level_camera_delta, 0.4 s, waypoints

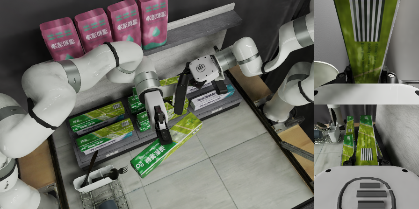R 98 843 611, -88 39 -28, -30 0 95, 35. L 28 660 269, 26 -1 -97, -1 -100 1, 39. Camera 1070, 1 86 51, 100 -1 0

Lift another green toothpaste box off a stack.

R510500495500500500491 L477497503523506516487
